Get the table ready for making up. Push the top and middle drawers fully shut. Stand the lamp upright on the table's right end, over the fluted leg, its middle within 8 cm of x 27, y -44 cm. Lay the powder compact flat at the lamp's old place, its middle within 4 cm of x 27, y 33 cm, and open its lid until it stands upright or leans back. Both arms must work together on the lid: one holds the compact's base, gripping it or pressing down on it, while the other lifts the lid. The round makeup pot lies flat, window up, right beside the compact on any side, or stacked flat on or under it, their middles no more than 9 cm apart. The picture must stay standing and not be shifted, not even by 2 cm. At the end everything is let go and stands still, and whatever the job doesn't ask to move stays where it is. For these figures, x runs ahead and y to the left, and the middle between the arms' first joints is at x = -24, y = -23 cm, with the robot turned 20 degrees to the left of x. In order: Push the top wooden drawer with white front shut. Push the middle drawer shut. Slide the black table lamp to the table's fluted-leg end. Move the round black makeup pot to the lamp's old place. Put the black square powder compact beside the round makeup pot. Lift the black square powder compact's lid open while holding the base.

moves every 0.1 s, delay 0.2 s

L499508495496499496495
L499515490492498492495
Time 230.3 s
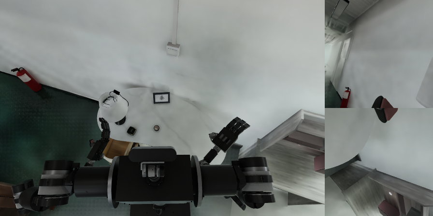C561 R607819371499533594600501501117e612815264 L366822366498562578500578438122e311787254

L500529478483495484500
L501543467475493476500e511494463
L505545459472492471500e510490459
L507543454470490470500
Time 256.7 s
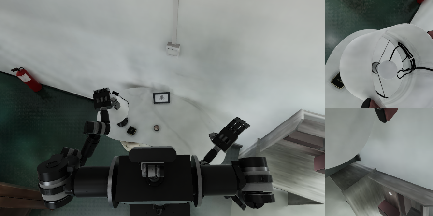C561 R607819371499533594600501501117e612815264 L401798422560546565580462454094e363804321

hold
hold
hold
L500499502500500500495
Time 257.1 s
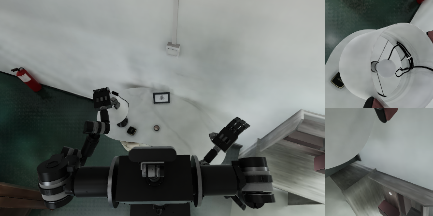C561 R607819371499533594600501501117e612815264 L401797422560546565580462454094e363804322

L499499503500500500495
L499499503500500500495
L498499504500500500495
L499499503
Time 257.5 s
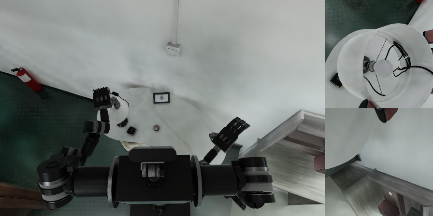C561 R607819371499533594600501501117e612815264 L401797423560546566580462454085e363803322

L499499501
L500498501
L500496501e495496506
L500495500e494495507
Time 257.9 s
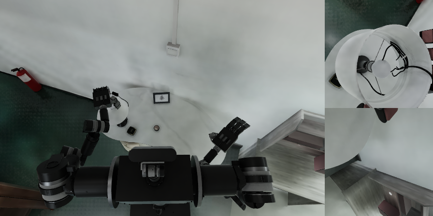C561 R607819371499533594600501501117e612815264 L400796424560546565580462454083e362803323

L499494500
L500496500
hold
hold
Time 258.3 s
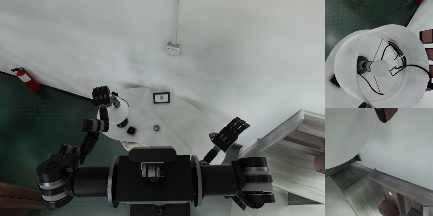C561 R607819371499533594600501501117e612815264 L400794424560546565580462454083e361801325

hold
hold
hold
hold
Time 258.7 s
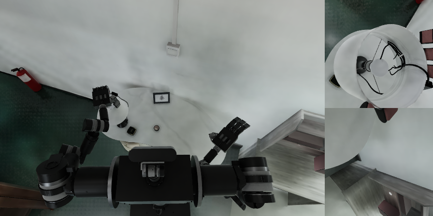C561 R607819371499533594600501501117e612815264 L400794424560546565580462454083e361801325

L502501500
L503502500
L506504499
L509507499500500502500
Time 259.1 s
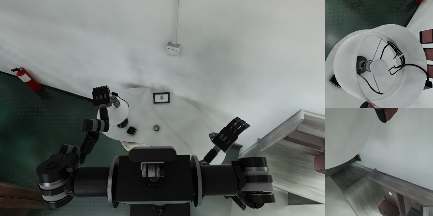C561 R607819371499533594600501501117e612815264 L401794424560546566580462454083e362801325

L511507497501500502500
L500500500500500500500
L500500500500500500500
L497499501
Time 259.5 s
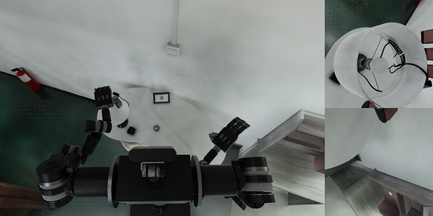C561 R607819371499533594600501501117e612815264 L403793424560545566580463453083e364802325

L492498503
L494498502
hold
hold
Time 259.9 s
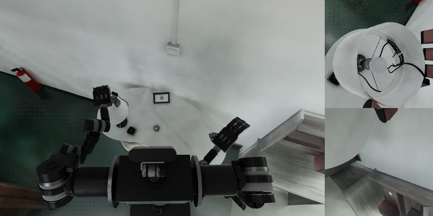C561 R607819371499533594600501501117e612815264 L401793425559545567580463453083e362801326

hold
L502500499500500500508
L505500497500500500508
L509502495500500500509
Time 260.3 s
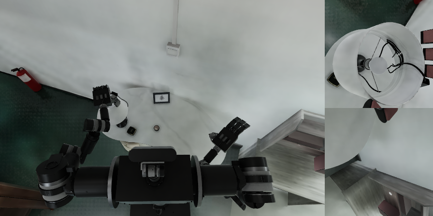C561 R607819371499533594600501501117e612815264 L401793425559545567580463453089e363801326

L511504495500500500508
L512504495500500500511
L512504494500500500510
L510503494500500500513
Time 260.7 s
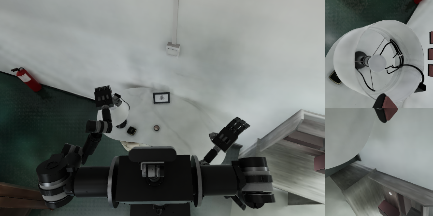C561 R607819371499533594600501501117e612815264 L405794423559545567580463453101e365802325

L508501494500500500510
L504496493500501501500
L501493492501501501500
L494486489503503501500
